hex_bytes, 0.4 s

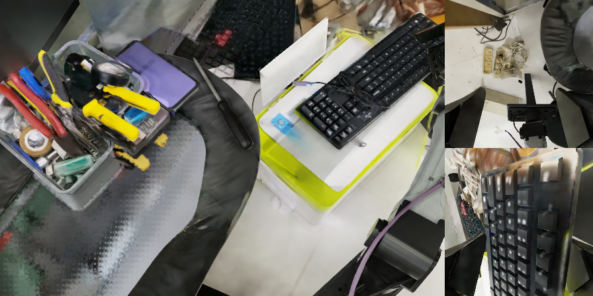R 477 1056 721, 1 57 82, 44 73 -52, 86. L -459 513 -72, -30 89 35, 76 0 65, 87. Camera 1215, 0 92 40, 100 0 0

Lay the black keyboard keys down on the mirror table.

8187B37B67FF7FA803000800800800800800800000
